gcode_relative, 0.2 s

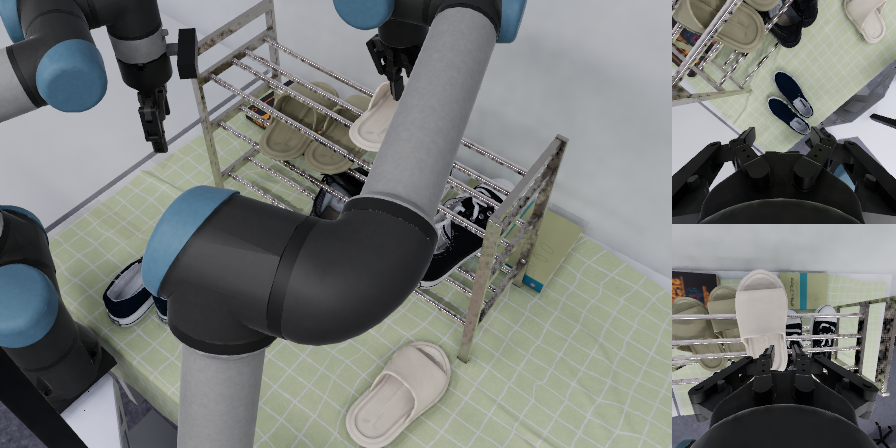R 603 -1 418, 7 -12 -99, -2 -99 12, 30. L 329 291 364, -2 0 -100, -69 -73 1, 85. Camera -90 -412 1065, 49 40 -78, 63 -78 0

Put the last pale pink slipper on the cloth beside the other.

T1 G91 G1 X0.5 Y-1.6 Z-11.1 A0.0 B-0.1 C-0.2 S29.7
